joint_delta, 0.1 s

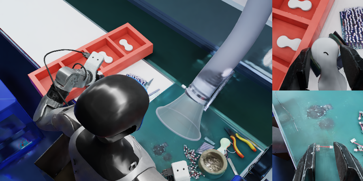R joints 14 -34 21 -17 5 9 36, 177 -71 30, 41 73 -55, 86 -50 -2, 23. L joints 9 48 44 -28 -61 79 16, 226 367 121, 64 29 -71, 30 -95 -12, 37. Camera -162 -245 989, 41 42 -81, 72 -70 0

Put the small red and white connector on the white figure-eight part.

R498500498495501498498495 L532544373401524436409486
